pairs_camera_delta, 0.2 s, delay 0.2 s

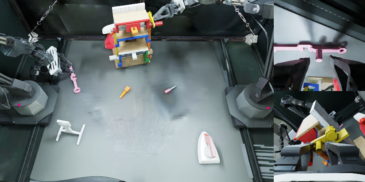R 76 -306 863, -91 41 -3, -14 -22 97, 22. L -318 -109 988, 48 30 82, -37 -78 50, 38. Camera 810, -1 -54 -84

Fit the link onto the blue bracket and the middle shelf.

R: position x=+0 y=+0 z=+0 rotation rx=-0.1 ry=+0.1 rz=+0.0 grip=-1 | L: position x=-1 y=+4 z=+0 rotation rx=-0.4 ry=-0.1 rz=+0.3 grip=+1
